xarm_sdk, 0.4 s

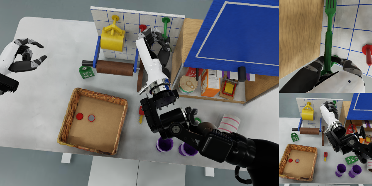R 526 -38 245, 88 -46 -15, 45 89 -10, 9, tips -3 151 191, -4 164 211, -19 118 166, -41 124 160, -62 131 156. L 469 336 171, 53 -77 -35, 83 42 36, 24, tips 13 121 201, 14 165 216, 27 115 170, 49 119 164, 70 124 158. Camera 176 0 757, 32 3 -95, 13 -99 1
right.set_servo_cartesian([526.4, -38.3, 244.7, -145.9, 79.6, -173.0])
right.set_gripper_position(84)
right.move_thumb(-3.4, 151.2, 191.4)
right.move_index(-3.7, 163.9, 211.2)
right.move_middle(-19.5, 118.1, 166.2)
right.move_ring(-41.2, 123.5, 160.4)
right.move_little(-62.5, 131.1, 156.0)
left.set_servo_cartesian([469.1, 335.9, 171.2, 134.3, 59.9, 75.0])
left.set_gripper_position(214)
left.move_thumb(13.3, 120.7, 200.8)
left.move_index(14.4, 165.1, 215.6)
left.move_middle(26.9, 115.3, 169.8)
left.move_ring(48.7, 119.5, 163.8)
left.move_little(70.2, 124.4, 157.7)

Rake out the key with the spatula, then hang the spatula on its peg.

right.set_servo_cartesian([522.9, -40.5, 244.9, -146.2, 79.6, -173.5])
right.set_gripper_position(0)
right.move_thumb(-3.4, 150.6, 192.0)
right.move_index(-3.7, 164.1, 211.3)
left.set_servo_cartesian([469.1, 336.0, 171.2, 134.3, 59.9, 75.0])
left.set_gripper_position(258)
left.move_index(14.4, 164.6, 215.6)
